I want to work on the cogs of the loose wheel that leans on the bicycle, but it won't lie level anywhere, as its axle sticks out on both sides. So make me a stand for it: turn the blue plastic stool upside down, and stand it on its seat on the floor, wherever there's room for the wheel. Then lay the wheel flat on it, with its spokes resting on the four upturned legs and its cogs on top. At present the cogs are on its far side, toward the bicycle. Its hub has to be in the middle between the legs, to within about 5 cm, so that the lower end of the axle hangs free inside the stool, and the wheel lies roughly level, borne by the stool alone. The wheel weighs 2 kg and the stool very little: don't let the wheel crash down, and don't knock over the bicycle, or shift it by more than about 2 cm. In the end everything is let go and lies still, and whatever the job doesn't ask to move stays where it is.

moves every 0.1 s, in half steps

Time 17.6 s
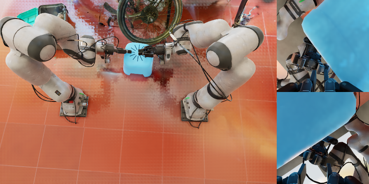C577 R500745380401511492501445417040e594636328 L488749383599516496489581558018e391634333

L493504503
L496502500
L496502502
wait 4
R522490499508500498500 L486488502506504504500
R546478498519500498500 L473478504513506505500
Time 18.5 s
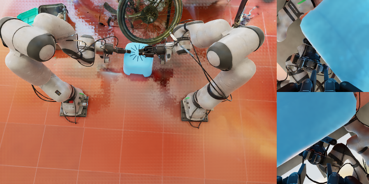C577 R502744380401512492501448414040e596635326 L486748383598518495489578561018e390634332

R569474496522500496500 L458470509516508506500
R574480494522500496500 L453476504516510506500
R573488495523500493500 L454482506518510505500
R573494495524500495500 L453484509518510505500
R574498494522500496500 L452492505516510506500
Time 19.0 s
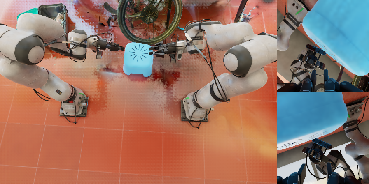C577 R520740380402517495499468405040e609631317 L474743385597524490491567574018e381631326

R575504496521500497500 L450494506516510506500
R543504498512500497500 L470494503510506502500
R542504496513500499500 L471500500510506502500
R552514493518498496500 L464508504512508503500
R578518497522500496500 L447510509516510506500
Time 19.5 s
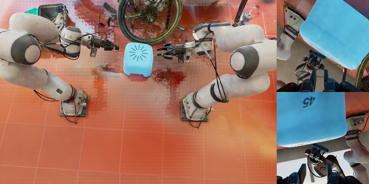C577 R535743379402521498498483401040e615630313 L464744387595529487494557582018e378631324

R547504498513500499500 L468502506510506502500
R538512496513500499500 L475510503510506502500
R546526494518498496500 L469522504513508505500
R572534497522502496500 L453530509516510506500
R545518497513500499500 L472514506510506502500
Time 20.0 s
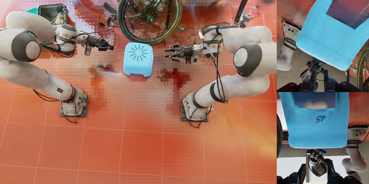C577 R549747379403524502498498400040e618630312 L455748389592535484498547588018e376631326

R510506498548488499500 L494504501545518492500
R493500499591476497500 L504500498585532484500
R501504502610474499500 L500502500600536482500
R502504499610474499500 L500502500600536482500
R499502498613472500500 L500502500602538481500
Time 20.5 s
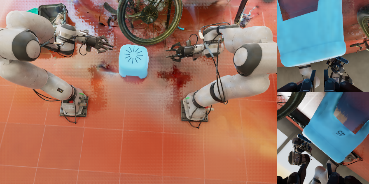C577 R549747379403524501517570431040e618630312 L455748389592535484527471592018e377631326

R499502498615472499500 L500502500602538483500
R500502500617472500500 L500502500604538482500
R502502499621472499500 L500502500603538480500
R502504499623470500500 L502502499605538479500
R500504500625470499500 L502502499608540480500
